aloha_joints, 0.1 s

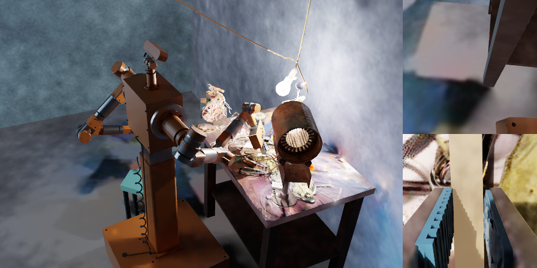R joints 145 -115 -95 -54 -32 99 57, 583 -110 45, 29 -27 -92, -69 -73 0, 15. L joints -38 -91 102 -129 23 30 -17, 264 389 -83, 76 0 -65, 0 -100 0, 88. Torso joints 98. Base. Camera -620 -1558 1426, 40 72 -56, 87 -49 0
[-0.668, -1.585, 1.775, -2.253, 0.402, 0.523, -0.298, 1.00, 2.529, -2.000, -1.655, -0.941, -0.550, 1.735, 0.993, 0.17, 0.098, 0.000, 0.000, 0.000]

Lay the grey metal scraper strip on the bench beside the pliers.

[-0.668, -1.585, 1.775, -2.253, 0.402, 0.523, -0.298, 1.00, 2.511, -1.976, -1.682, -1.048, -0.544, 1.784, 0.896, 0.00, 0.098, 0.000, 0.000, 0.000]
